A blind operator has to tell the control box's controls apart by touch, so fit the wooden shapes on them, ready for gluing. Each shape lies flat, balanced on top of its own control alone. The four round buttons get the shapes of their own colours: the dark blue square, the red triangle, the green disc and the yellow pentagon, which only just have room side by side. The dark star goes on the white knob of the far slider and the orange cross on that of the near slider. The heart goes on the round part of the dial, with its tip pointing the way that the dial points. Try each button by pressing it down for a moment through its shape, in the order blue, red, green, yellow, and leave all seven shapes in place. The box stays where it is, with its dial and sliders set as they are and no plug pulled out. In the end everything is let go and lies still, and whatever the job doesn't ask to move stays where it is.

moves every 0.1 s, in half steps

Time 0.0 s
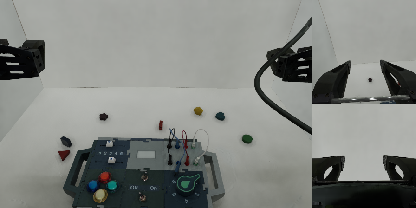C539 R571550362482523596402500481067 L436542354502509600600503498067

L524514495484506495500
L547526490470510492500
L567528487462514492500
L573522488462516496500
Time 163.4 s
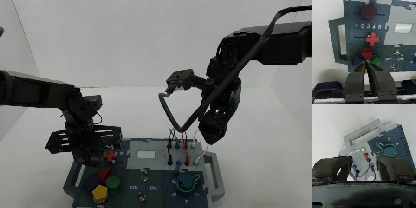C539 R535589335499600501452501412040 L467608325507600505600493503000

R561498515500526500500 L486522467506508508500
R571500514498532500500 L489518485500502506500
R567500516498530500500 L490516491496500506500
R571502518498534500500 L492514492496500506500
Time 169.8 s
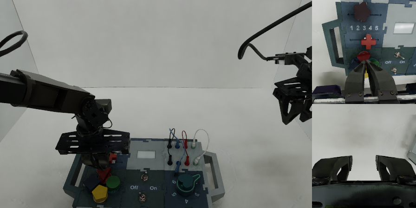C539 R584588346500600500402500481040 L470611327503600504600497500000

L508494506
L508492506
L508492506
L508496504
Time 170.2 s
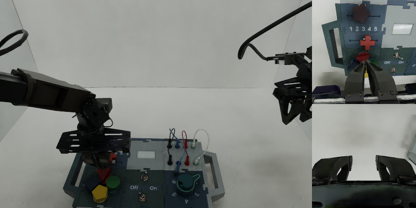C539 R584588346500600500402500481040 L470610327503600505600497500000

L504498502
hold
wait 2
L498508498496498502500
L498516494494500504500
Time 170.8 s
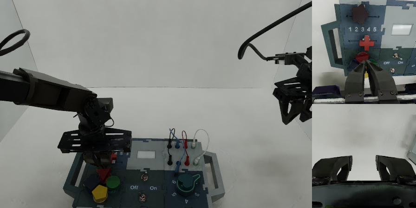C539 R584588346500600500402500481040 L471610328503600505600497500000

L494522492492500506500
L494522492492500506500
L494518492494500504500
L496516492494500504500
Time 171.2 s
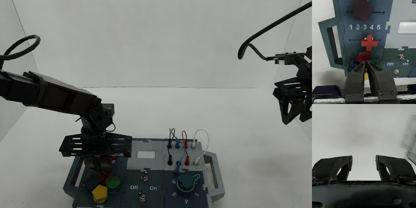C539 R584588346500600500402500481040 L470614326499600500600501500000

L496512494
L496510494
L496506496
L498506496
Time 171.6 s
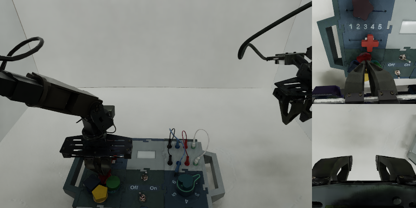C539 R584588346500600500402500481040 L470615326499600499600501500000

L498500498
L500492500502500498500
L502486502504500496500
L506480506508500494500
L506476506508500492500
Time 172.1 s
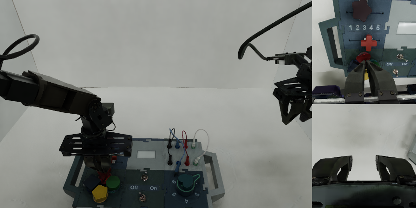C539 R584588346500600500402500481040 L470613327501600501600499500000

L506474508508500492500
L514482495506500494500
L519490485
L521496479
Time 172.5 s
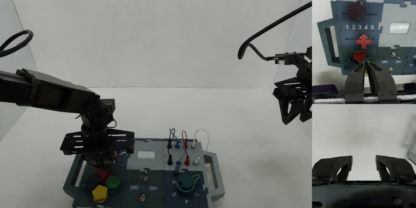C539 R584588346500600500402500481040 L473610326503600504600497501000

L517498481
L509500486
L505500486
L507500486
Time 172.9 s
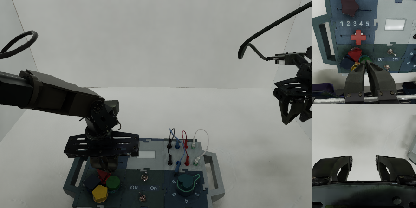C539 R584588346500600500402500481040 L476610324504600505600496500000

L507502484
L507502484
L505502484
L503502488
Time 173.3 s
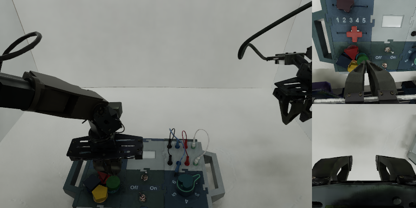C539 R584588346500600500402500481040 L478610323504600505600496500000

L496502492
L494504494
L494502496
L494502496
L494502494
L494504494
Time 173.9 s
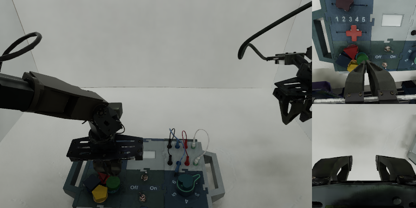C539 R584588346500600500402500481040 L478610322504600505600496500000

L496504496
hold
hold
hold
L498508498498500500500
